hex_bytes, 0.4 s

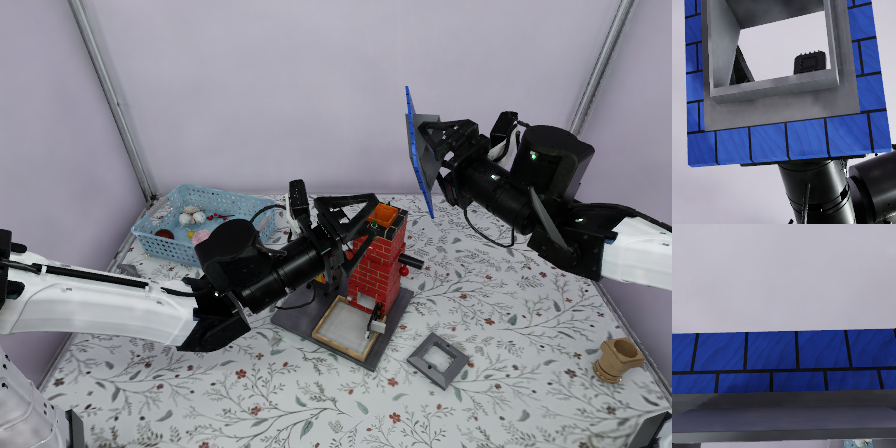R 147 300 542, -52 -3 85, 36 90 25, 80. L 41 346 422, 84 -24 49, -6 -93 -36, 90. Camera 678, 0 64 77, 100 1 0

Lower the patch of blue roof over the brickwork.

6A482367E97682E95C40B800800800800800800058
